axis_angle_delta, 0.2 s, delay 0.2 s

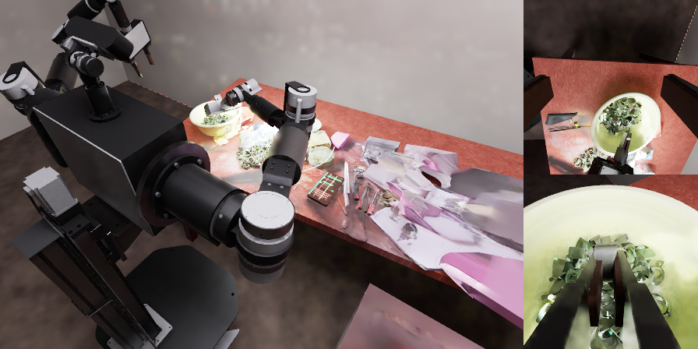R 574 218 119, 40 67 -62, 87 -50 2, 6. L 426 455 314, 21 3 -98, 96 19 21, 74. Camera -273 -624 872, 58 41 -70, 58 -82 0

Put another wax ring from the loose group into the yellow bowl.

right position: -0.3 2.0 -1.2; rotation: 0.70 0.40 -0.58 0.9; gripper: 0.0
left position: 0.0 0.0 0.0; gripper: 7.4
